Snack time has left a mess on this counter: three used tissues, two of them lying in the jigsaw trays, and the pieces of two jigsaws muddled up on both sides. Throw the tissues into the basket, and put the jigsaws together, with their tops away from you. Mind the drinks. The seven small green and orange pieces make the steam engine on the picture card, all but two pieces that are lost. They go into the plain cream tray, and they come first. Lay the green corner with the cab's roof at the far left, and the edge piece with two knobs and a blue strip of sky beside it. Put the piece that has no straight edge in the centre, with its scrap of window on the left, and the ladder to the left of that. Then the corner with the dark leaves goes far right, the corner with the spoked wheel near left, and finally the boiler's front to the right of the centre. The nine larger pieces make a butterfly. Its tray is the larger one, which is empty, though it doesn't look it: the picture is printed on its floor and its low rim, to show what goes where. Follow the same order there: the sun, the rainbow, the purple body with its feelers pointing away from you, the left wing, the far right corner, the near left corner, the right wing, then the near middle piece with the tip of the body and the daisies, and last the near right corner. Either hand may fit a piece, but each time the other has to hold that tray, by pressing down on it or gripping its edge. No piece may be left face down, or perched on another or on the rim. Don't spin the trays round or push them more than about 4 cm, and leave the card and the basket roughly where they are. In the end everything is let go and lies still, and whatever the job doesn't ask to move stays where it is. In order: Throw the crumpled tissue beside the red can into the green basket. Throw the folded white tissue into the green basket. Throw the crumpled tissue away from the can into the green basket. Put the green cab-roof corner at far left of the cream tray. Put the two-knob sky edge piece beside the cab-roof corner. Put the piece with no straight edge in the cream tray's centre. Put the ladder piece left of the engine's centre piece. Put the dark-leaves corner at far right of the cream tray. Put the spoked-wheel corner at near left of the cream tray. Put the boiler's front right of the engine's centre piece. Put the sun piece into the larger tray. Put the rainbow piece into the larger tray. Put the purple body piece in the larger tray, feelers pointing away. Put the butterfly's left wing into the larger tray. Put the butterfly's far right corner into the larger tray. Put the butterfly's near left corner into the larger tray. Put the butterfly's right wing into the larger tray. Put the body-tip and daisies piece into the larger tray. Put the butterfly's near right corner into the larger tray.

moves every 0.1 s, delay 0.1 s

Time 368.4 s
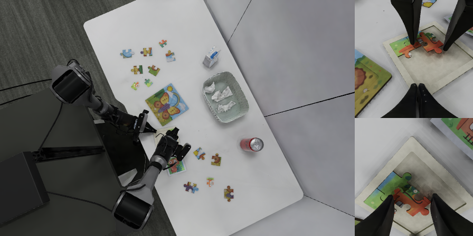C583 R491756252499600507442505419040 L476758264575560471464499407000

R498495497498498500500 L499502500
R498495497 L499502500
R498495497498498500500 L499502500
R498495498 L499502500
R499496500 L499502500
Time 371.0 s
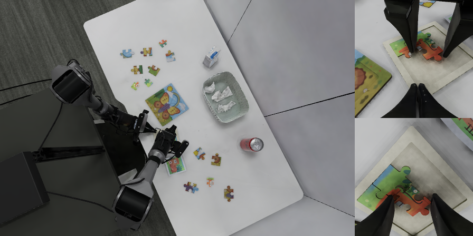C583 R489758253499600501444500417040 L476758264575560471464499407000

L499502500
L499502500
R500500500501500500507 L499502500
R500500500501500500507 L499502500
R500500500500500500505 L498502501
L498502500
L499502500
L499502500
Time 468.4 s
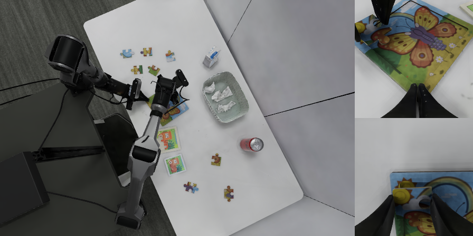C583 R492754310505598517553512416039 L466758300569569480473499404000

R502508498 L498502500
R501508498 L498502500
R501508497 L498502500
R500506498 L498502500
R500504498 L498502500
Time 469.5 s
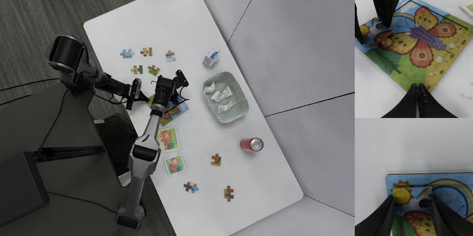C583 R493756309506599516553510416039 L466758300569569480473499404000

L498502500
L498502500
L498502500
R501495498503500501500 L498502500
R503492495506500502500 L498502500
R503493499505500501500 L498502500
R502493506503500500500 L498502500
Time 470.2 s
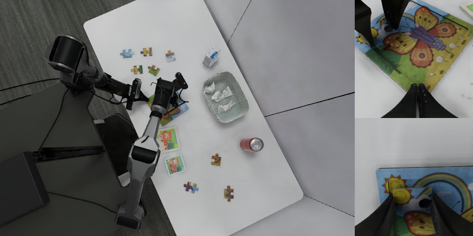C583 R492757306505599515553510416039 L466758300569569480473499404000

R501496508501501500500 L498502500
R499499507499501500500 L498502500
R499501503 L498502500
R499501502 L498502500
L498502500
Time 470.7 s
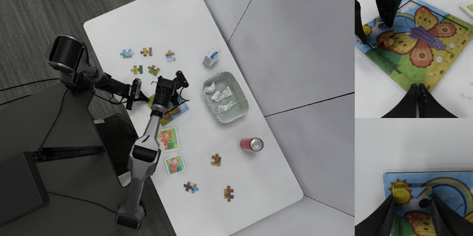C583 R493756308505599515552510415039 L466758300569569480473499404000

R500499502 L498502500
R500499502 L498502500
R500499502 L498502500
R500499502 L498502500
L498502500
L498502500
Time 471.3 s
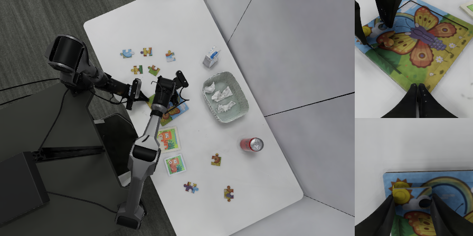C583 R493756309505599515552510415039 L466758300569569480473499404000

L498502500
L498502500
L498502500
L498502500
R501500500500500500508 L498502500
R501500500500500500508 L498502500
R500500500500500500505 L498502500
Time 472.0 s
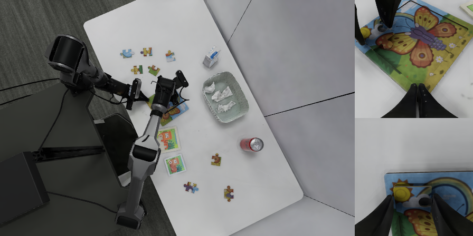C583 R493756309505599516552510415046 L466758300569569480473499404000

L498502500
L498502500
L498502500
L498502500
L498502500
L498502500
L498502500
L498502500
L498502500
L498502500
L498502500
L498502500
L498502500
L498502500
L498502500
L498502500
R500497500 L504496498499500498500
R500494500501500499500 L511489496498500494500
R500493498502498499500 L515485495497500492500
R499492496502497499500 L518481494497500490500
R498491492505493498460 L517476495497500490500
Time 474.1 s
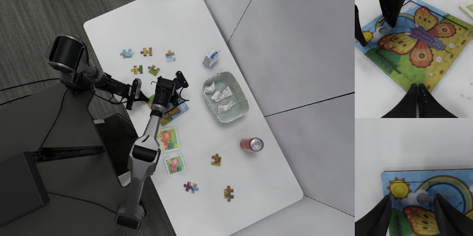C583 R492756306505599514554509416039 L466758300569569479472499404000

R498491489508490496460 L515471496497500491500
R498492485513487494469 L512461502499500488540
R498492484517485493488 L511452507501499485540
R498492483519485491500 L505458522509500488540
R499491483521485489500 L500468535516501493540
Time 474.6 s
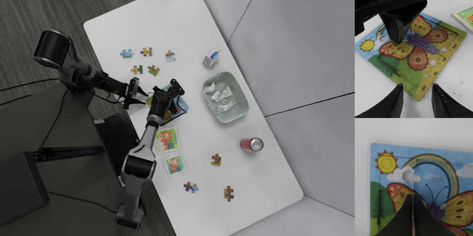C583 R489756297509595530570516430000 L464751303570569481468507405052

R500491483521486488500 L493477548522501500528
R500490483522487487500 L489481555526502503513
R500490483521488486500 L486483558526502507500
R501489483521488485500 L486483559525503510500
R501489482521488484500 L487482560520502514500
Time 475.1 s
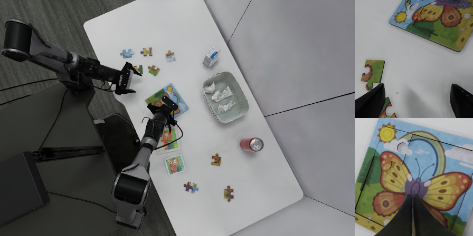C583 R487755287515582555585518450000 L451750325553585504457530415072

R501488482520489483500 L489480561518502516500
R501488481519490481500 L488480561512503520500
R502488481519492481500 L487481562507503522500
R503488482517493482500 L489485557501504522500
R503488483515495484500 L490490552496504521500
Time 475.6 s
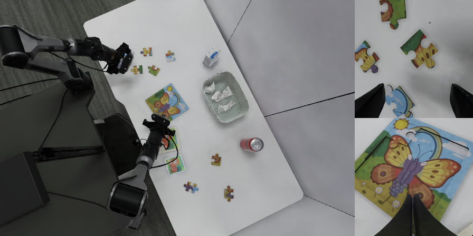C583 R485755277520564574594507468000 L440749347515598509441516421072

R504491489512497487500 L496501540493503517500
R505495493509499490500 L502511531491501513500
R506499497506500494500 L508512521495500505500
R506504498503501497500 L512509515
R506503499502502499500 L514501512503498494500
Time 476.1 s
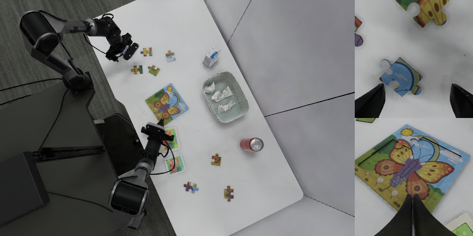C583 R485754275523556580596501472000 L436755354493600496437493423072

R506502499 L517496513505498492500
R505500499 L517493513505497492500
R505499499 L517493513505497492500
R505499499 L517493512505497492500
R505499498 L517492513505498492500
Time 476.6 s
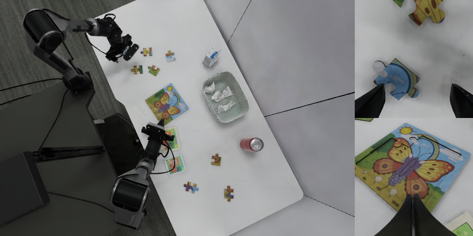C583 R486754276523555580596501472000 L436756354493600496437492423072

R504499498 L515493511505498493500
R503500499 L511493508504498494500
R502500499 L507495505502499496500
L504496503
L502498501
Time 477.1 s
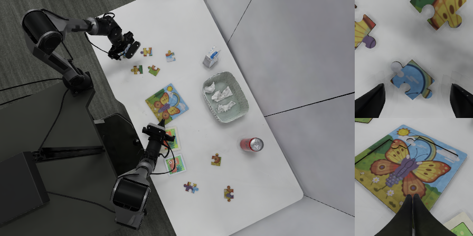C583 R486754275524554580596500471000 L439754357499600500438499421072

hold
hold
hold
R500505496498500501500 L501506501
R500510491495500501500 L503511503
R498512490494500502500 L502515502
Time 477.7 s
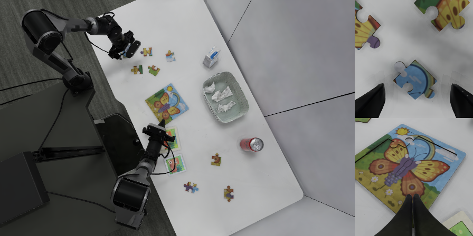C583 R487755274525556579595500470000 L440755357500600500438500421072

R497513490493500502500 L501516501
R496513491494500502500 L500514500
R496512492494500502500 L498513499
R497509494496500502500 L496510497
R497507495496499501500 L495508497
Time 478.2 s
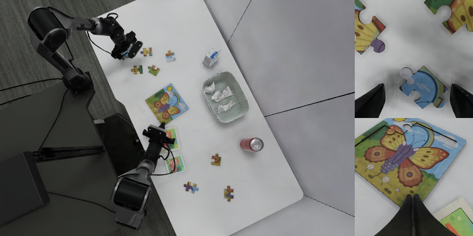C583 R486757272524559577595500470000 L442758358501600501438501421072

R497507495496499501500 L495507496
R497507495496499501500 L495506497
R497507496496500502500 L495506497
R497507495497500502500 L495506496
R497507496497500501500 L496505497
